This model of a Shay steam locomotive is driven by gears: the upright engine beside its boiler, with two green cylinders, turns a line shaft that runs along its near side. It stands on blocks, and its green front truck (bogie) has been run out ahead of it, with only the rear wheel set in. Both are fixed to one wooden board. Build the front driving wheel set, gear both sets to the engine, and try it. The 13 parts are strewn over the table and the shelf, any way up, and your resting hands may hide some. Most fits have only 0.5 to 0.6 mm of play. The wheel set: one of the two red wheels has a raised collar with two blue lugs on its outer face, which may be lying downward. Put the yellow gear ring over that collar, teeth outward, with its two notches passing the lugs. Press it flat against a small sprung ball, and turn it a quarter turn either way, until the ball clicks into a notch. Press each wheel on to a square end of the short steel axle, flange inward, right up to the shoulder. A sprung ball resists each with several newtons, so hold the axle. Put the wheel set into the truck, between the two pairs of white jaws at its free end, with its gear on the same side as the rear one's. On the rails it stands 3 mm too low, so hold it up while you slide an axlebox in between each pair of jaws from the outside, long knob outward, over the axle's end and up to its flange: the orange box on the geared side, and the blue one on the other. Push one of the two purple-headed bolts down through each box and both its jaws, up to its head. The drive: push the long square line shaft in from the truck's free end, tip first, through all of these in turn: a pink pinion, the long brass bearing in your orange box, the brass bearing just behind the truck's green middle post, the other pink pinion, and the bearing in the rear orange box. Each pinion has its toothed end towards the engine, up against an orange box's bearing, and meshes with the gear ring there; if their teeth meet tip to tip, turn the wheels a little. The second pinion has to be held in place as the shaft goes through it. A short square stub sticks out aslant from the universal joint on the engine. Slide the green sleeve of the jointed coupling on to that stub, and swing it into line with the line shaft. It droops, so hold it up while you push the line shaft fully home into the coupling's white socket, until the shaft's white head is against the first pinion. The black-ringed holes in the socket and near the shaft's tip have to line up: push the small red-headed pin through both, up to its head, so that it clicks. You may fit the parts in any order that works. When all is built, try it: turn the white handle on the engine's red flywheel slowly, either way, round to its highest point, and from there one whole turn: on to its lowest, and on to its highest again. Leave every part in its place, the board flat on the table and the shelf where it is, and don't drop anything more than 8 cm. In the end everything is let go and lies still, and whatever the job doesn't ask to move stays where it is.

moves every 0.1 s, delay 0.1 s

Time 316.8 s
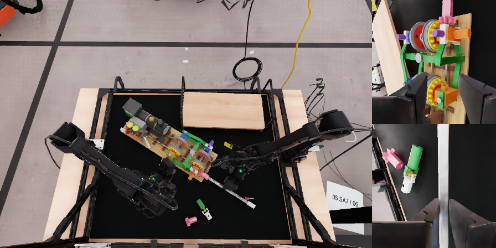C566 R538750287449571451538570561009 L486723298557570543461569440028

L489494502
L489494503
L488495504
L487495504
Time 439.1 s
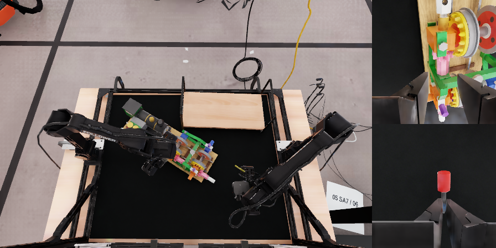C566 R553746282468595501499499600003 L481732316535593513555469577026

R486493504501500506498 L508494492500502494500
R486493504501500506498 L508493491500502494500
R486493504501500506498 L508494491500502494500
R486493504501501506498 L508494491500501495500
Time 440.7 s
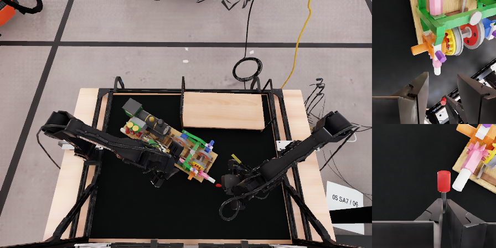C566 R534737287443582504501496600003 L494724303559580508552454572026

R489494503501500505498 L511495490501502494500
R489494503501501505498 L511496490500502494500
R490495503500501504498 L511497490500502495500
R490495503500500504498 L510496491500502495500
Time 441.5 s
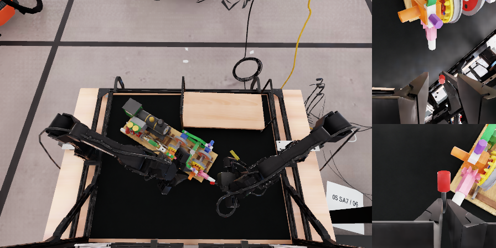C566 R527734289436577505502495600003 L503722295572569505548446569026

L511498491500501495500
L510499492500501496500
L509498493500501496500
L508498494500501497500
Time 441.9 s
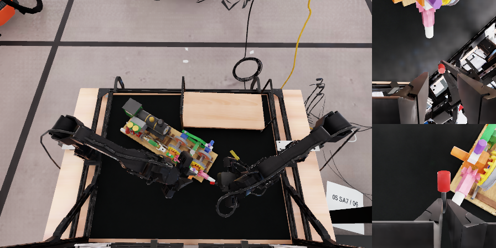C566 R527733289436577505502495600003 L507721292576565503546443568026

L507499495500501498500
L507501497500501498500
L506502498
L506503498
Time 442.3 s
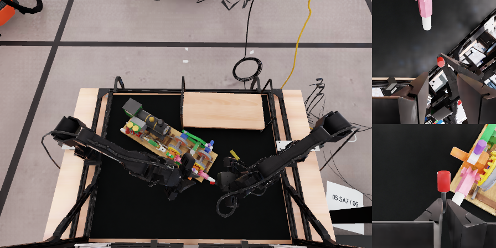C566 R527733289436577505502495600003 L510721290578562502545441568026

L506503498500500499500
L505502499
L504502498
L504501498501501499500
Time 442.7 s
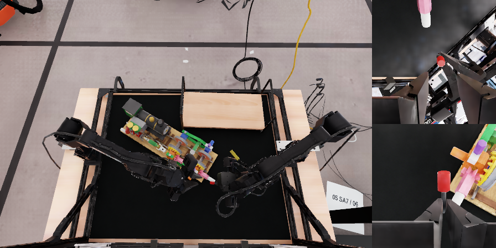C566 R527733289436577505502495600003 L512722290579562502544441568026

L505502499
L504503499
L504502499
L505501498
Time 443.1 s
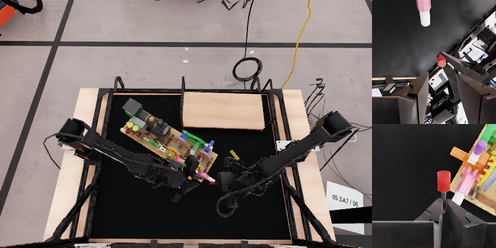C566 R527733289436577505502495600003 L514722289579561502544440567026

L505502498500501499500
L505502499
L504502500
L503502499
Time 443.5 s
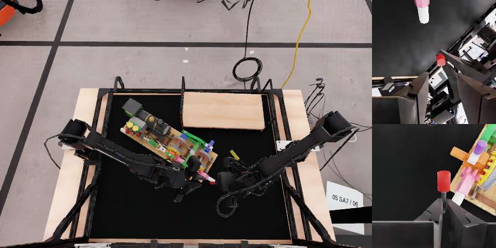C566 R527733289436577505502495600003 L516723289580560502544440567026

L501501499
hold
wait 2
L504503500
L508504500
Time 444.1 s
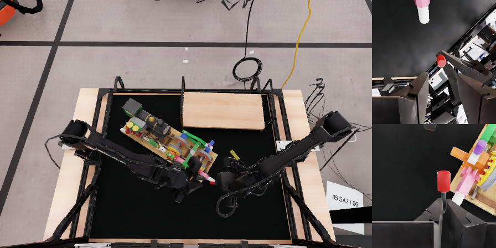C566 R527733289436577505502495600003 L516723289580560502544440567026

L509506500
L508506500500499501500
L506502500
L505502500
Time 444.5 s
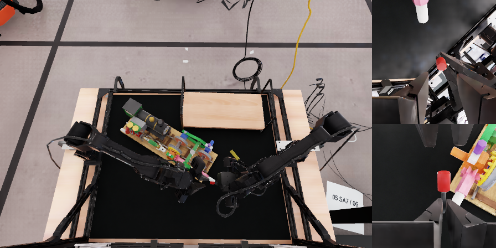C566 R527733289436577505502495600003 L519725288579561502544440567026

L504503500
L505505501
L504504500
L505503500
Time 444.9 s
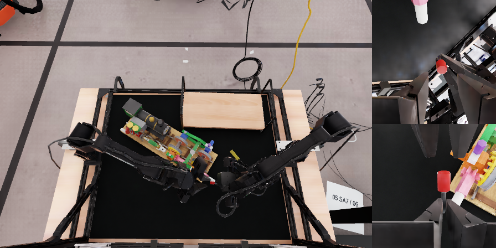C566 R527733289436577505502495600003 L521727289579561502544440567026

L504503500
L504503500
L503503500
L504502500
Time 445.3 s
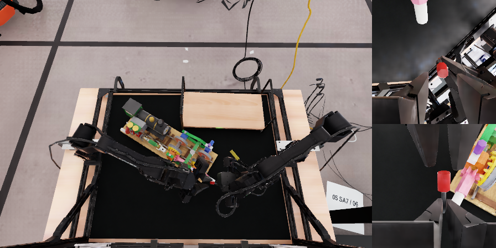C566 R527733289436577505502495600003 L523728289579561502544440567026

L504502500
L504502500
L504503500
L503504500
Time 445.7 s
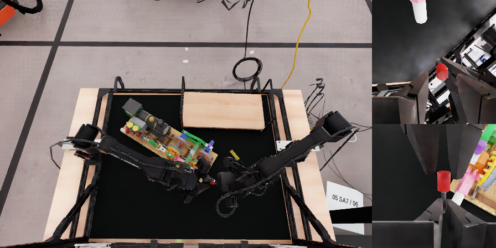C566 R527733289436577505502495600003 L524729289579561502544440567026

L503504500
L502502500
hold
L500500500500500501474
